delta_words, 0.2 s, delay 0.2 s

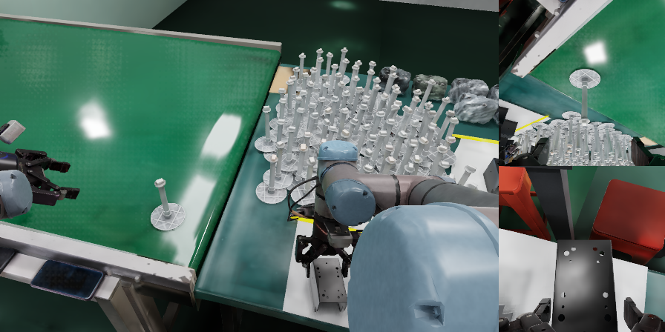R 178 748 414, 1 94 -34, -100 1 0, 80. L -380 546 525, 67 62 41, -53 0 85, 88. Camera 792, 0 69 72, 100 0 0

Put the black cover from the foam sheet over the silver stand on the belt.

R right 2 down 7 near 4 tipaway 0 close 45 L right 0
